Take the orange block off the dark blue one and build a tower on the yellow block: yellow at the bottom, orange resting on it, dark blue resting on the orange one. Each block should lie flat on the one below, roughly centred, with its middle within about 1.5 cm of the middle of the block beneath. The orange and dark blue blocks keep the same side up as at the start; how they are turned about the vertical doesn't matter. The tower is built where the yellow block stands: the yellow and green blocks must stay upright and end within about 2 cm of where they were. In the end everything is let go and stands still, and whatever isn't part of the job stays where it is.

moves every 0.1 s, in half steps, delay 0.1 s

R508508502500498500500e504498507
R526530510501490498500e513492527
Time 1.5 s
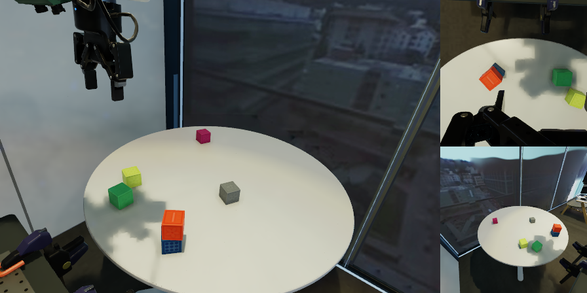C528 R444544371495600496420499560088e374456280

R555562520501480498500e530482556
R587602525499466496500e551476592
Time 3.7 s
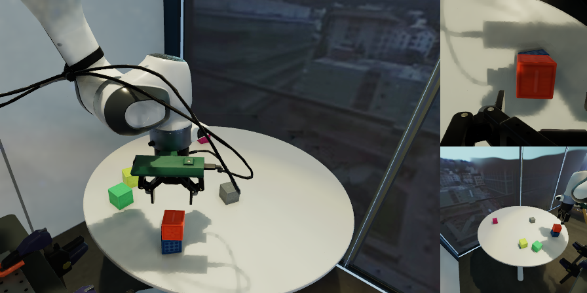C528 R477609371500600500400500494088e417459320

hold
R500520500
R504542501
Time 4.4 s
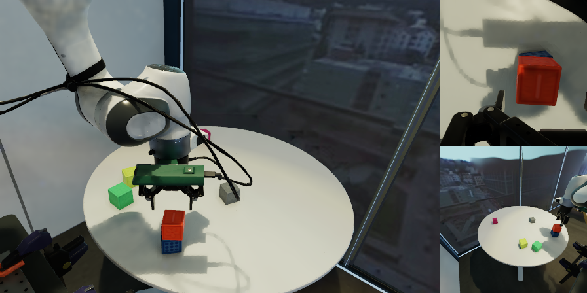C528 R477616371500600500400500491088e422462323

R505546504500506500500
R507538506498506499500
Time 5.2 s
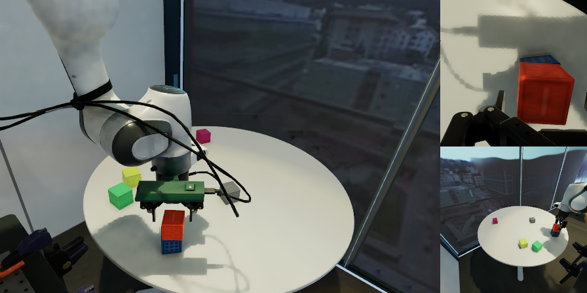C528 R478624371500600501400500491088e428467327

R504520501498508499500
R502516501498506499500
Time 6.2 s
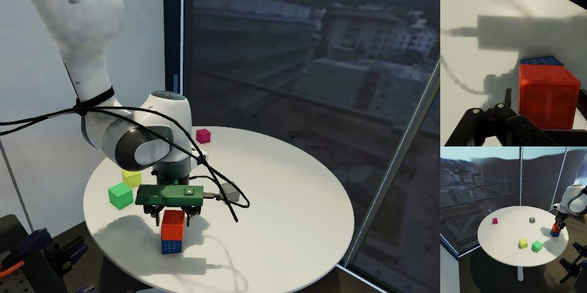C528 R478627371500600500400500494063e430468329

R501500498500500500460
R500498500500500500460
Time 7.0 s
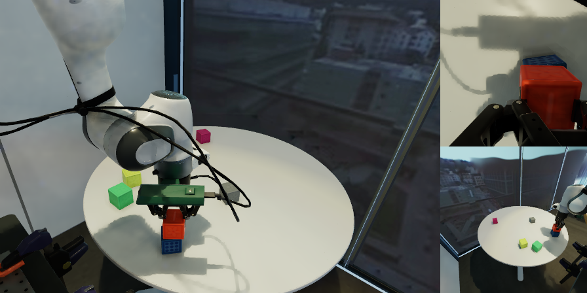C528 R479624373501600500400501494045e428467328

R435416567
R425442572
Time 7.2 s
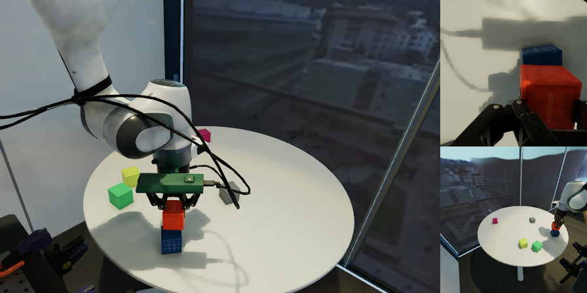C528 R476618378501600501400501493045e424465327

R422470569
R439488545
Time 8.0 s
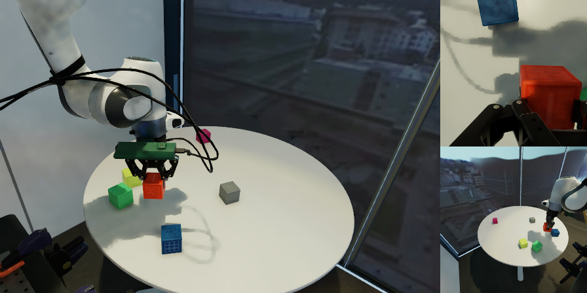C528 R459615397501600502400501494045e417464332

R447506568
R457506554
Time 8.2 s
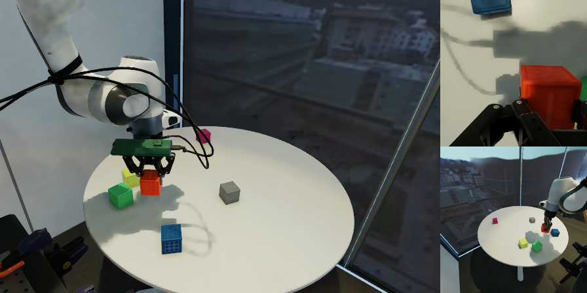C528 R456615402501600502400501494045e416464334

R454506558
R454506560
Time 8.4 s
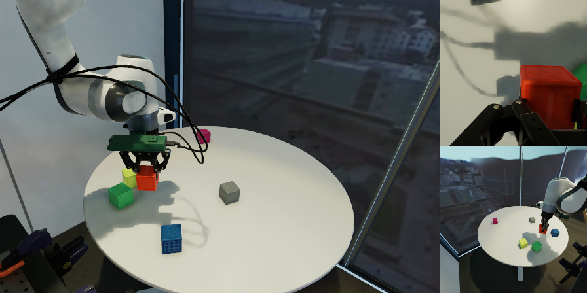C528 R452616407501600502400501494045e416465336

R447506568
R457506554
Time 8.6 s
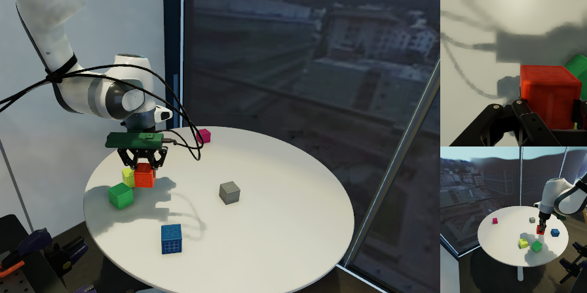C528 R449616412501600502400501494045e415466339

R455506556
R454508560
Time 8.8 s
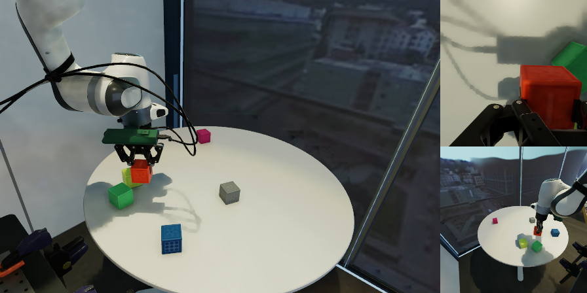C528 R445616416501600502400501494045e415467341

R449508569
R457506554
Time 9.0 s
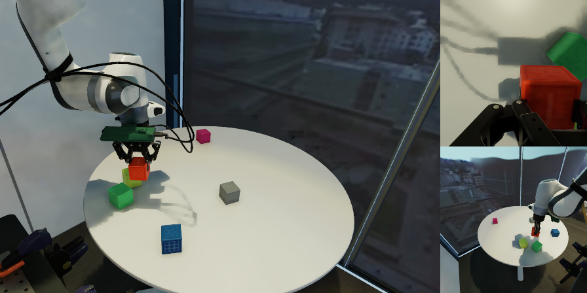C528 R442617421501600502400501494045e414469343

R457506554
R463508550
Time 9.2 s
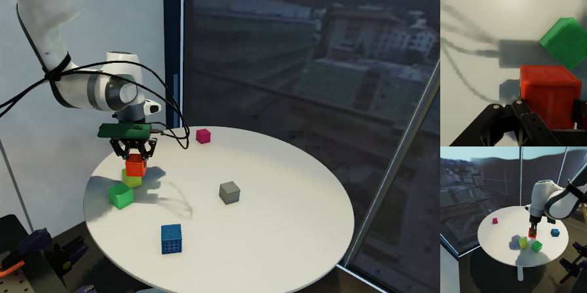C528 R438617425501600502400501494045e413470345

R465506548
R467506543
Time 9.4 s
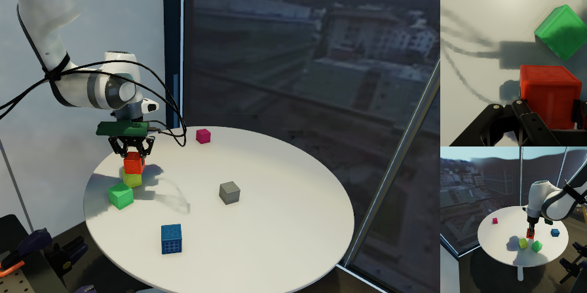C528 R435618429501600502400501494045e413471347

R471506535
R478504525
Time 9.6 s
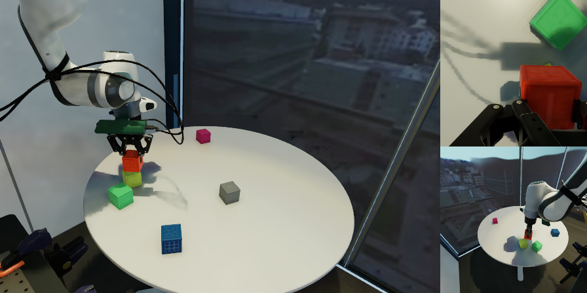C528 R433618432501600502400501494045e412473349

R482506520
R485508515
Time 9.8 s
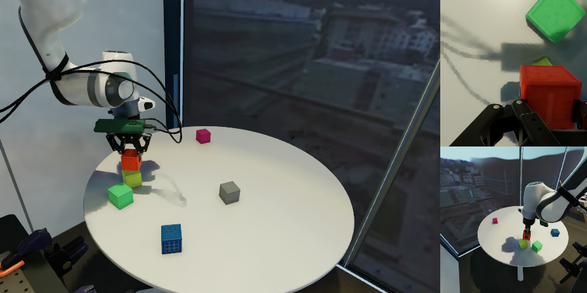C528 R432619434501600502400501494045e412473350

R486508513
R486508513
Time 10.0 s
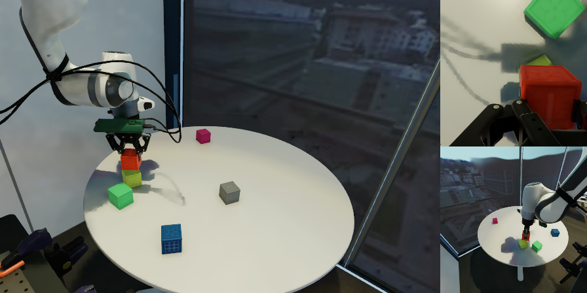C528 R431619435501600502400501494045e412474351

R486508513
R486508513
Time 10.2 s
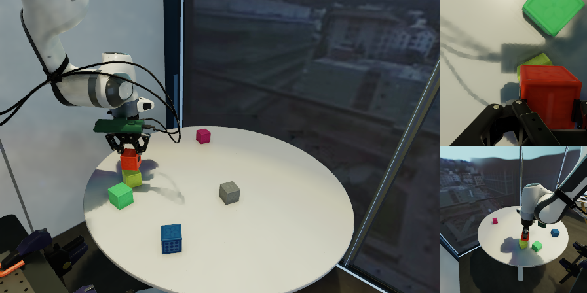C528 R430620436500600502400501494045e412475352

R490506507
R493504504
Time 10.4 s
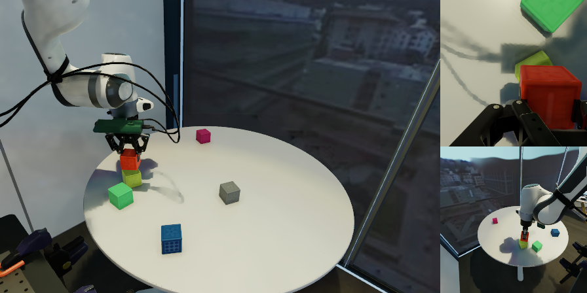C528 R430621437500600502400500494045e412476353

R496500499
hold
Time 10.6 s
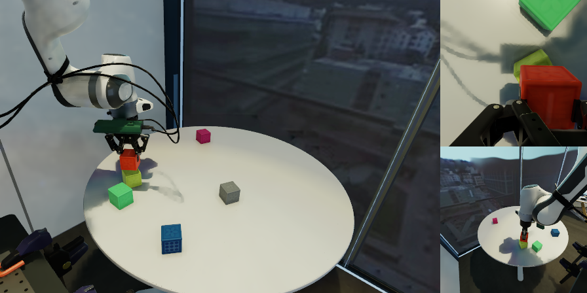C528 R429621438500600502400500494045e412476353

R497498497
R497498497
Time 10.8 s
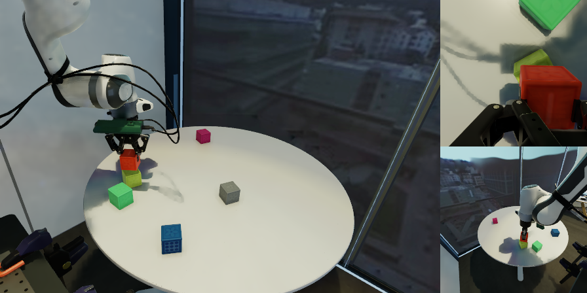C528 R430621437500600501400500494045e412476353

R496498499
R496498501
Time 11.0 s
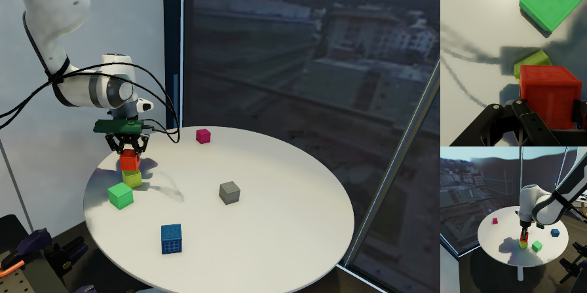C528 R430621437500600500400500494045e412476353

R496498501
hold
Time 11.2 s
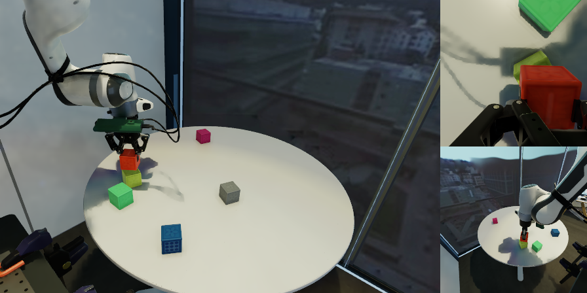C528 R429621437500600500400500494045e412476353

hold
hold
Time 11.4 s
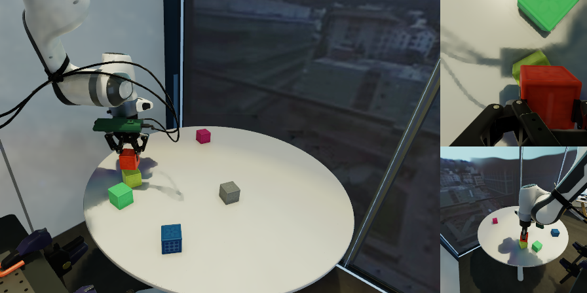C528 R429621437500600500400500494045e412476353

hold
R502506501
R501512502
R503516505
R502520507
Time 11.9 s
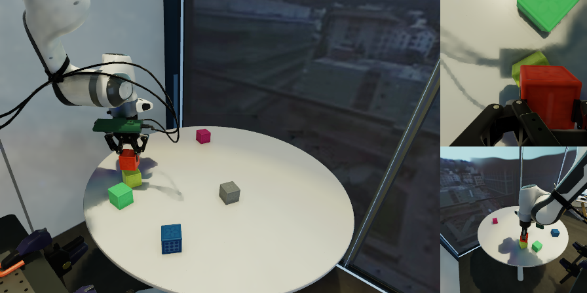C528 R429622437500600499400500494045e412477354

R502522507
R502522509
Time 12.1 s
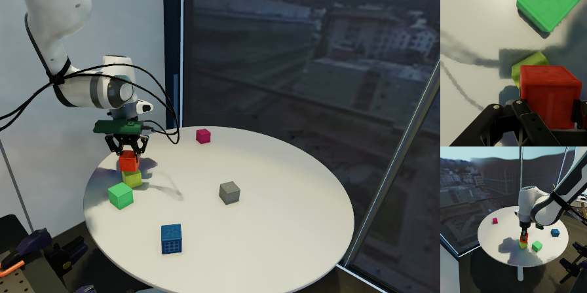C528 R429623437500600499400500494045e413478355

R504522509
R504522509
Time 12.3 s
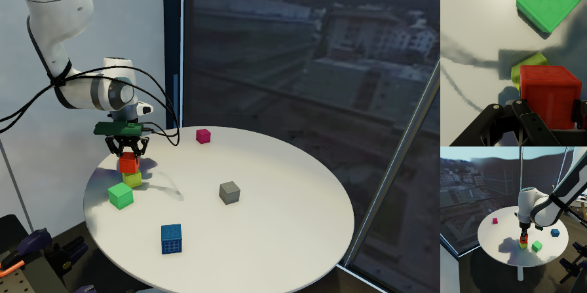C528 R429625437499600498400499494045e413479355

R504520509
R504516509
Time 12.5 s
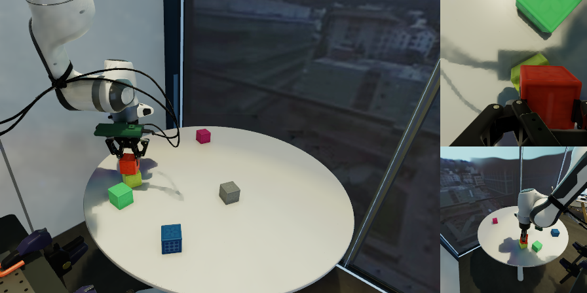C528 R429626437499600498400499495045e414479356

R504510509
R504506507
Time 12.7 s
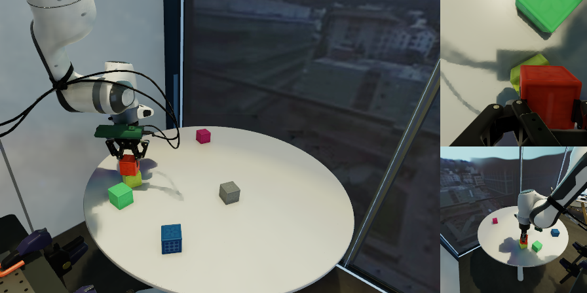C528 R429627437499600498400499495045e414480357

R504502507
R504502507
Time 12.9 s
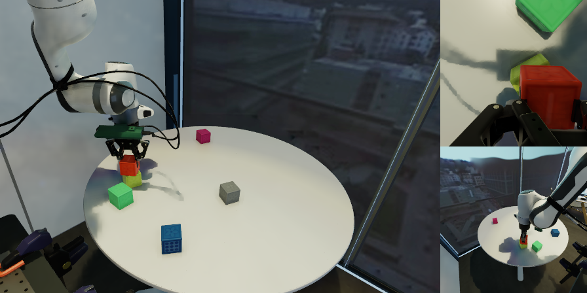C528 R429627438499600498400499495045e414480357

R505502505
R502502501
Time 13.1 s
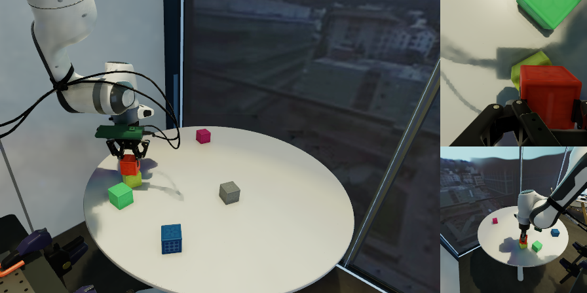C528 R429627439499600499400499495045e414480357

hold
hold
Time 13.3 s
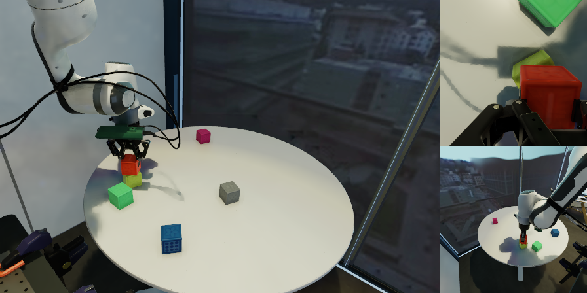C528 R429627439500600500400500494045e414480357

hold
hold
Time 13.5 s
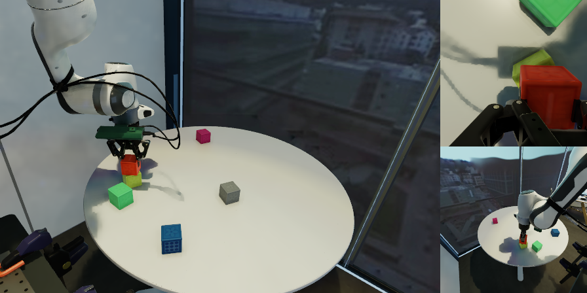C528 R429627439500600500400500494045e414481357

hold
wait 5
R501498498500500500528
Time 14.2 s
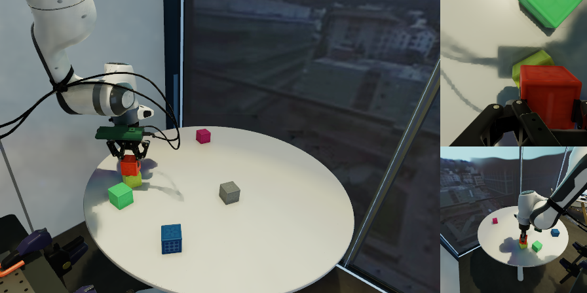C528 R429627439500600500400500494045e413481357

R501498498500500500528
R501498498500500500528
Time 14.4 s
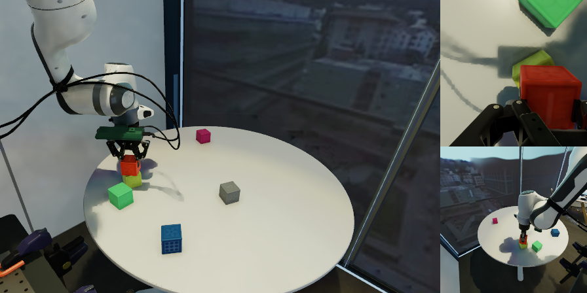C528 R429628438500600500400500494052e413481357

R500498500500500500520
R502496501500500500510
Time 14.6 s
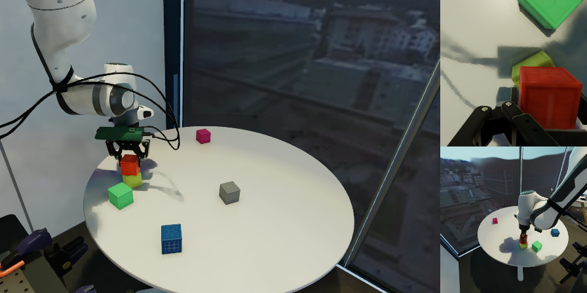C528 R429628438500600500400500494072e414481357

hold
hold
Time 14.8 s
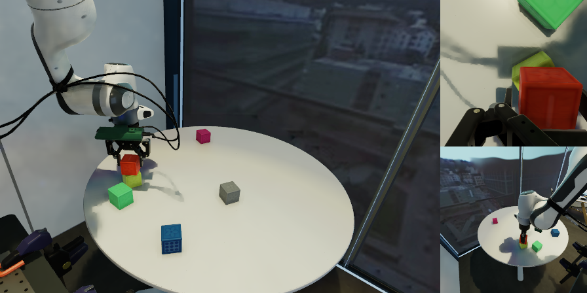C528 R429628438500600500400500494072e413480357

hold
hold
hold
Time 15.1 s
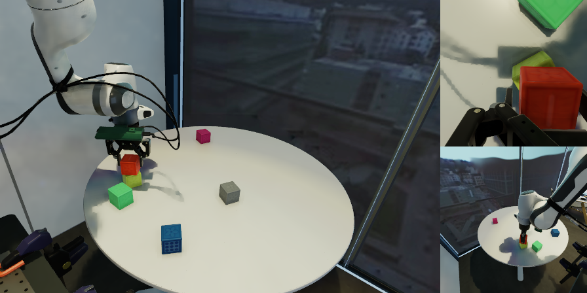C528 R429627438500600500400500494072e413480357

hold
hold
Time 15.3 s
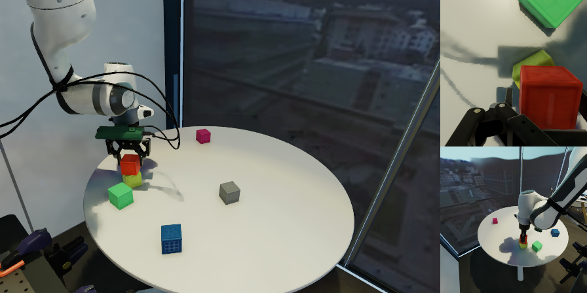C528 R429627439500600500400500494072e413480357

R501480498500500500516
R501458498500500500516
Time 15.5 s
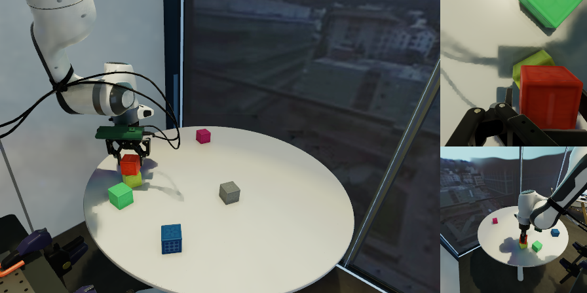C528 R429627439500600500400500494075e413480357

R505418489500498500513
R507388477
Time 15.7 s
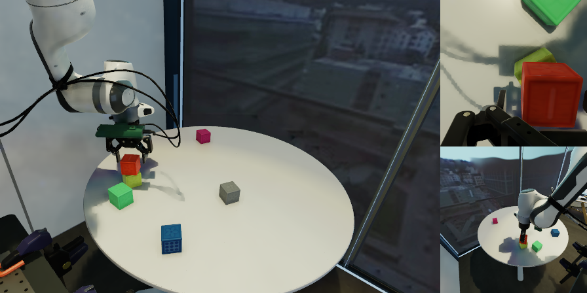C528 R430623440501600501400501495088e413478355

R521402450
R531430428496494505500
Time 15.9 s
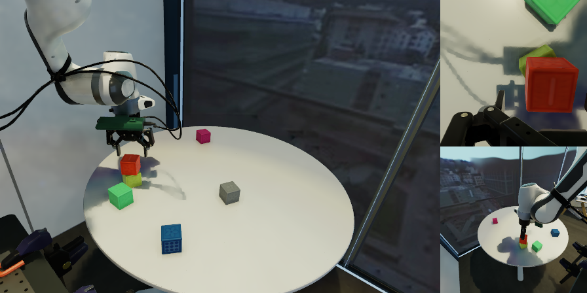C528 R432615439502600502400502495088e412474351

R535462412496492505500
R539490407496490505500
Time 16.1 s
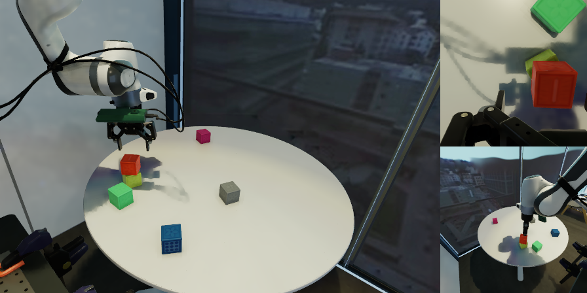C528 R436611433503600501400503494088e412470346

R538504411496490505500
R536510419500490506500
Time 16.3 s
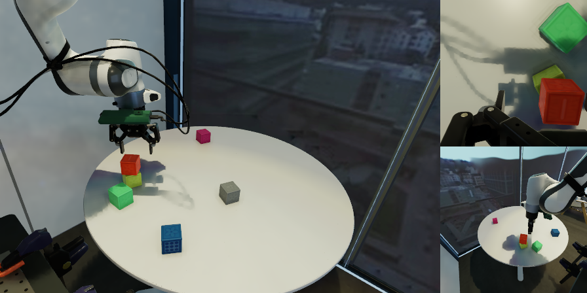C528 R441611426502600499400502493088e412468343

R537512423502490507500
R540512424503490505500
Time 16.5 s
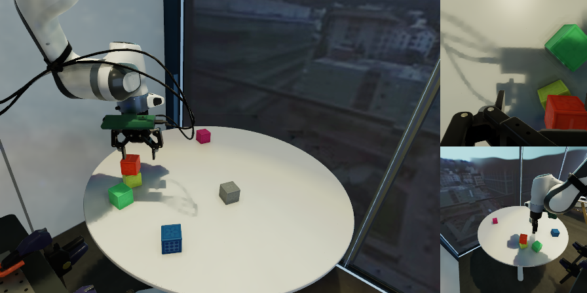C528 R444612419502600498400502491088e413467340

R542512425503490505500
R544510427503490503500
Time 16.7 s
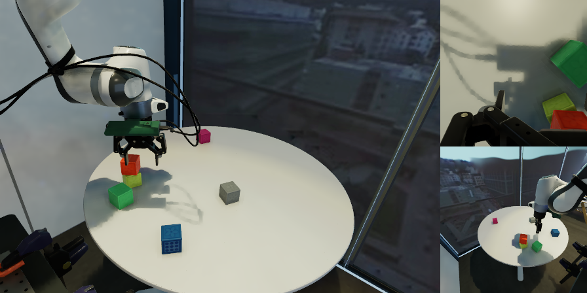C528 R448613413501600498401501490088e415466338

R546512426503490503500
R546512428503490503500
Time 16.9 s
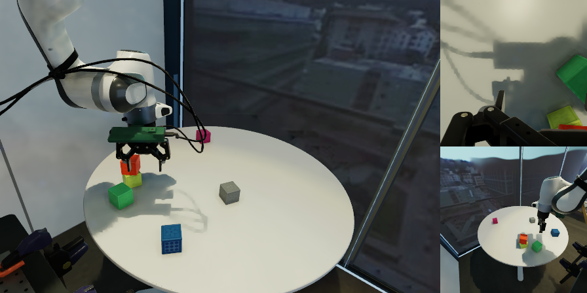C528 R452615408501600498401501488088e416466337

R548512426503490503500
R548512426503490503500
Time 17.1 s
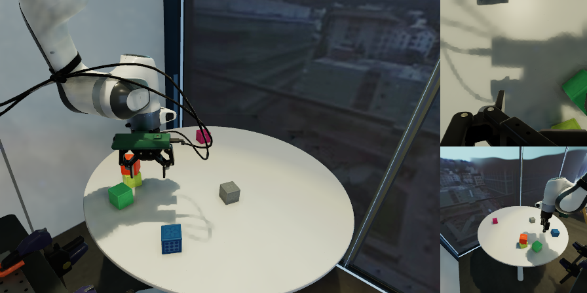C528 R456616401501600498401500487088e418465335

R549512429504490501500
R549512429504490501500
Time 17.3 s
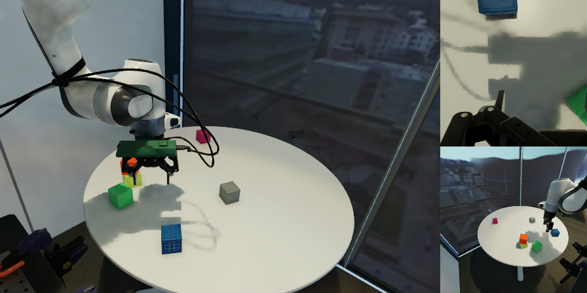C528 R460617395501600498401500485088e419465333

R551514429504490501500
R551514429504490501500
